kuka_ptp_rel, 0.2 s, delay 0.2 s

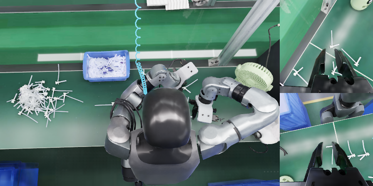R joints -87 -83 91 -20 11 -44 76, 119 -158 99, -47 9 -88, 20 98 0, 22. L joints -76 3 -34 12 -74 85 35, 279 -113 91, 29 -48 -83, -85 -52 0, 22. Camera -55 74 965, 31 0 -95, 0 -100 0

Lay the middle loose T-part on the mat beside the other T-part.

END
